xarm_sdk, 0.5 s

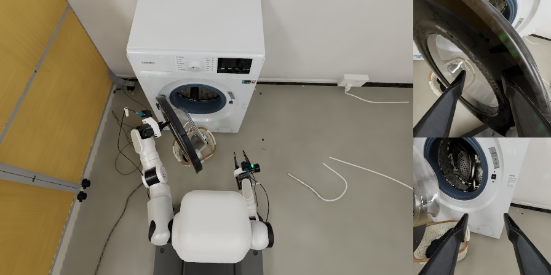R 353 -140 524, 97 24 -6, 25 -97 7, 41. L 442 227 671, 69 -46 -56, -16 -84 51, 41. Camera 61 9 1528, 35 2 -94, 5 -100 0
right.set_servo_cartesian([352.9, -140.1, 524.5, 130.8, -84.7, 63.4])
right.set_gripper_position(850)
left.set_servo_cartesian([442.0, 227.3, 671.2, 137.3, -41.0, 20.6])
left.set_gripper_position(838)

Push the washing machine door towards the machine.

left.set_servo_cartesian([443.7, 210.8, 669.9, 136.8, -42.1, 17.8])
left.set_gripper_position(850)
